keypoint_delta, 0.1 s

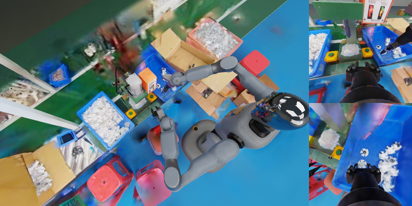R 85 1334 525, -28 96 7, 48 8 87, 43. L -7 1286 345, -33 74 59, 86 -1 50, 31. Camera 1373, 0 96 29, 100 0 0

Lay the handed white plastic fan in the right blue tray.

R500504499494499489507501511 L480521499488507488498506488
